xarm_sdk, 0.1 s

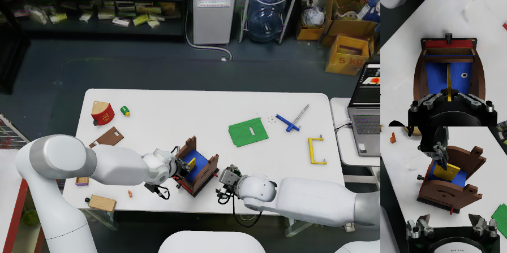R 422 -95 196, 40 29 -87, 87 -41 27, 77. L 490 29 149, 37 -34 -87, 66 75 -2, 6. Camera 48 -13 1338, 46 3 -89, 3 -100 -2
right.set_servo_cartesian([422.4, -95.0, 196.0, 162.9, -24.5, 71.9])
right.set_gripper_position(730)
left.set_servo_cartesian([490.2, 28.5, 148.8, -179.0, 29.8, 139.5])
left.set_gripper_position(55)

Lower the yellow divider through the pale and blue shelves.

right.set_servo_cartesian([422.3, -95.0, 195.9, 162.9, -24.5, 71.9])
right.set_gripper_position(739)
left.set_servo_cartesian([491.4, 27.7, 143.7, -178.9, 29.8, 139.6])
left.set_gripper_position(0)
